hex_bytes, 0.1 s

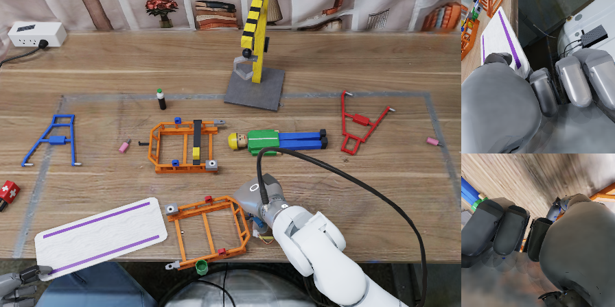R 43 840 338, 7 100 2, 25 0 -97, 4, tips -29 -162 221, -27 -172 222, -10 -145 132, 11 -149 125, 27 -153 115. L -391 876 225, 94 0 34, 0 100 0, 27, tips -28 147 234, -28 183 235, -4 146 139, 19 148 135, 33 153 123. Camera 879, 0 86 52, 100 0 0

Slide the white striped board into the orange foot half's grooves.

800800800800800800FFF8008008008008008008008008008008008008008008008017FB80A800800800B9C800800800800800800800800800800800800800800800
